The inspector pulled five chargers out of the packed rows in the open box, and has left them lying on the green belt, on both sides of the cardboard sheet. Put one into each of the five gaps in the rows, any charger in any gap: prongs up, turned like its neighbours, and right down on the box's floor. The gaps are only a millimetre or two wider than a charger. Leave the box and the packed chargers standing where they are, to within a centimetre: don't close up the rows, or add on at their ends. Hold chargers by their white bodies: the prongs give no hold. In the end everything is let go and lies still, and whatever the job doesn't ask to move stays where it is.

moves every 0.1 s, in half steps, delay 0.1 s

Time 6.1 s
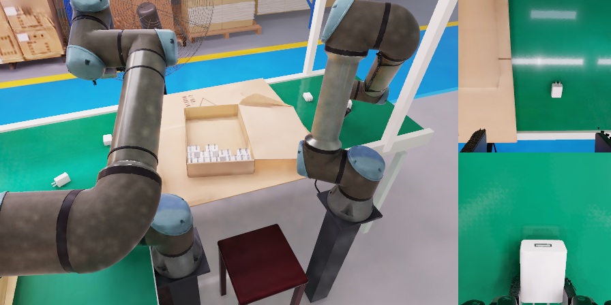C542 R621724550521597515445500583035 L411625462483588544406498467088

R477500510498458499490
R475500509498458499490
R477500510500460500490
R483500506500474500490
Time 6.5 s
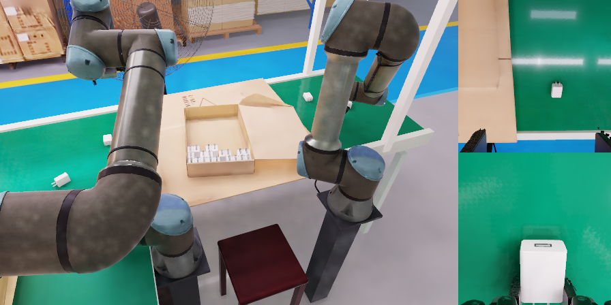C542 R616724552517597520423500564035 L411625462483588544406498467088

R484500507500476500490
R485500505500474500490
R484500507500472500490
R491506501500486500490
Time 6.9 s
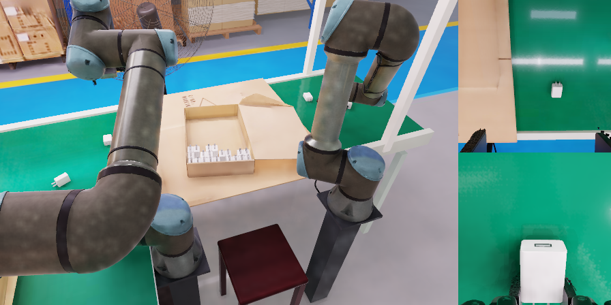C542 R614723554513597522415500552035 L411625462483588544406498467088

R498510499
R498510499500500500524
R498508499499500502524
R499504497499500502524
